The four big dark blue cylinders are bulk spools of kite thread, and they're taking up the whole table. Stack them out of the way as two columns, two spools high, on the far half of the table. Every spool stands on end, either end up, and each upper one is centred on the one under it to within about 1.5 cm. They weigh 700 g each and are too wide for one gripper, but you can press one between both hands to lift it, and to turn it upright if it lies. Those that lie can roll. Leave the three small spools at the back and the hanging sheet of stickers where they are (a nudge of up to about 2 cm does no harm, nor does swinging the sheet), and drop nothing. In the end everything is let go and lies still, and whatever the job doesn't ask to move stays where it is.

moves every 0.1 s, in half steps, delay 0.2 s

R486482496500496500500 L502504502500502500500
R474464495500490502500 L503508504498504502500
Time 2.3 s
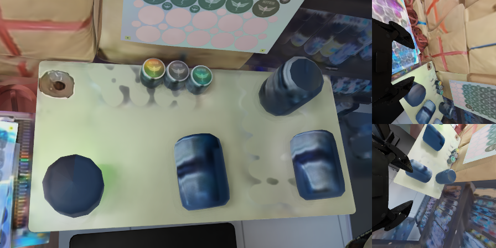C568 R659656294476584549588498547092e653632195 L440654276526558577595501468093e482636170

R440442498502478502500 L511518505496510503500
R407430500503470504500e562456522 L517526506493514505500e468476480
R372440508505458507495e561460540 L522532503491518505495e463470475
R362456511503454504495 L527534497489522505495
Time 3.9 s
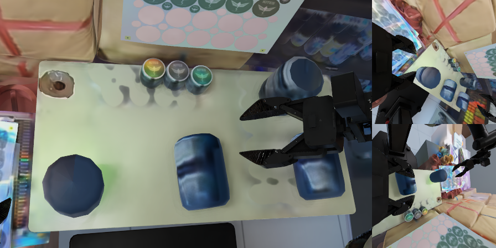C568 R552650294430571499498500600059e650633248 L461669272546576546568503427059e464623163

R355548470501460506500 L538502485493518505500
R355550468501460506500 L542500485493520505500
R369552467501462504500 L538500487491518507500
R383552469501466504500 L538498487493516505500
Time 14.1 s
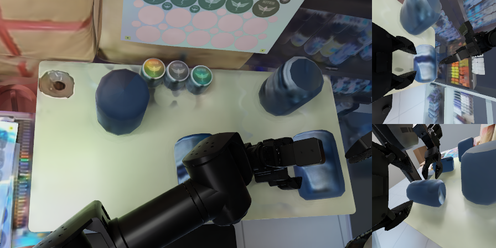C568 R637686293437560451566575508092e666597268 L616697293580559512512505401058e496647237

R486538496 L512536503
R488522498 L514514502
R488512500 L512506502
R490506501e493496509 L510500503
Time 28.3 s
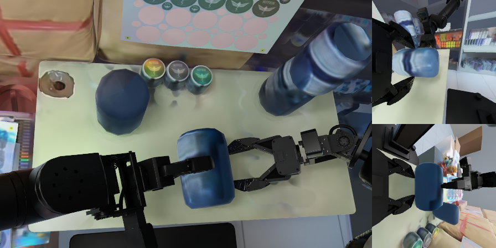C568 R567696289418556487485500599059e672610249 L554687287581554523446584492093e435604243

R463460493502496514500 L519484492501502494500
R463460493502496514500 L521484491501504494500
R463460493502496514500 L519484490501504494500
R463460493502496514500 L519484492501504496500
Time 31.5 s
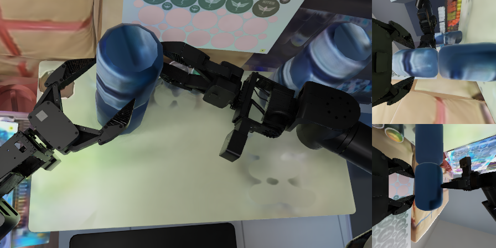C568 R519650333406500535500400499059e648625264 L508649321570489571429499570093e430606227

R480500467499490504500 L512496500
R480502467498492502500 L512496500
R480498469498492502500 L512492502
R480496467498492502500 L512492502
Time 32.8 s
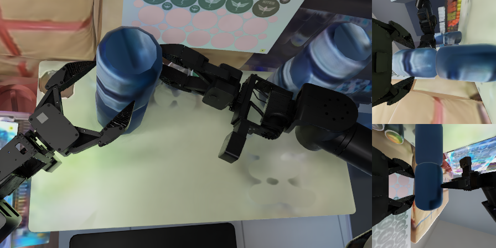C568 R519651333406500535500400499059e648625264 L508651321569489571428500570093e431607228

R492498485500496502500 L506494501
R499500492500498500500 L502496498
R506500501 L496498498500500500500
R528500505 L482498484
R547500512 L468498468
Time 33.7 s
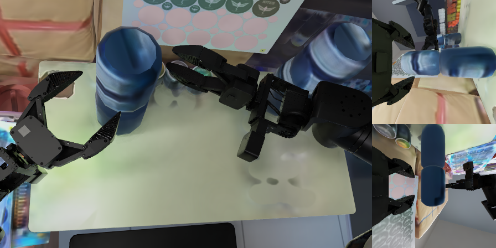C568 R533650332406499533500400499059e656621261 L498648311569488571428499570093e428601222

R577500465e550476452 L445482443
R553502476 L463488461
R524498487 L484492480
R509500495 L497498494
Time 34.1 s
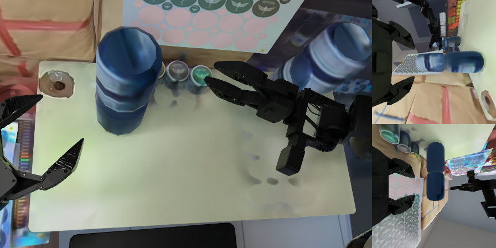C568 R549650326406499534500400499059e666616254 L486644299569489571428499570093e425594215

hold
hold
hold
hold
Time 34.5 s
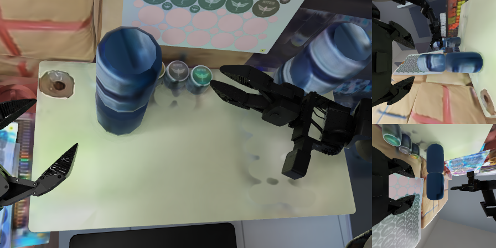C568 R550650326406500533500400499059e668615252 L486644298569489571428499569093e424593214

hold
hold
hold
hold
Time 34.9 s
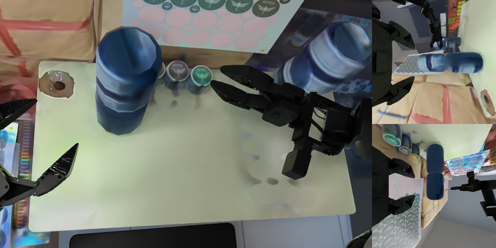C568 R550650326406500534500400499058e668615252 L486644298569489571428499569093e424593214

hold
hold
hold
hold
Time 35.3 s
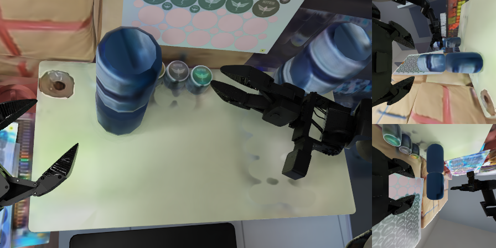C568 R550650326406500534500400499058e668615252 L486644298569489571428499569093e424593214

hold
hold
hold
hold
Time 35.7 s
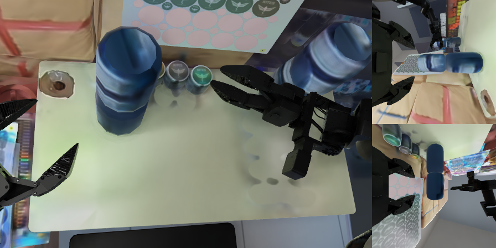C568 R550650326406500534500400500058e668615252 L486644298569489571428499569093e424593214

done
